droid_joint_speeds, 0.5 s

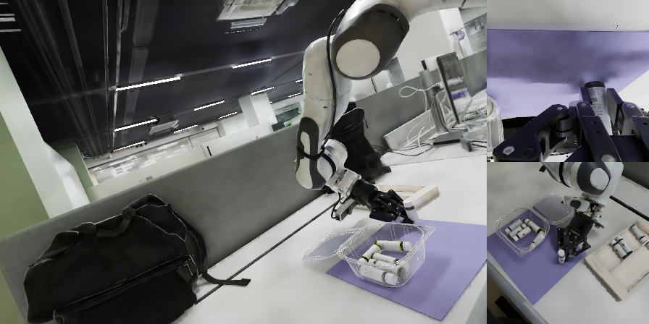R joints 22 62 -33 -90 19 94 161, 447 -86 25, -75 -8 -66, 3 -100 9, 22. Camera 72 577 388, 86 -51 -6, -49 -79 -37

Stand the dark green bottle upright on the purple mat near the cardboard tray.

[0.08, 0.05, -0.10, 0.01, 0.09, -0.03, -0.06, 1.00]
